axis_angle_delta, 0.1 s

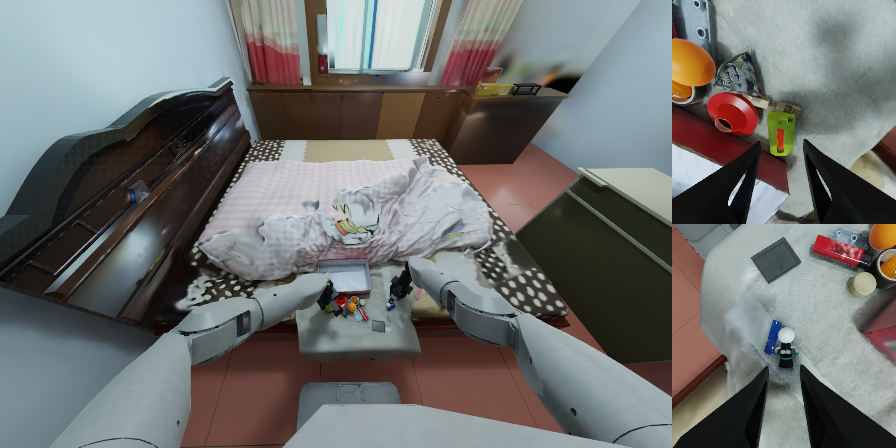R 518 -239 40, -36 30 -88, 66 75 -1, 36. L 484 105 53, -5 -4 -100, -60 80 0, 50. Base. Camera 160 58 1022, 66 0 -75, 0 -100 -1

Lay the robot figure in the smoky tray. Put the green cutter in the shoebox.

right position: 0.1 0.1 -0.4; rotation: 0.77 -0.45 -0.46 0.2; gripper: 3.5
left position: 0.1 -0.1 -0.5; rotation: -0.78 -0.01 -0.63 0.1; gripper: 5.1
base: 0.0 0.0 0.0
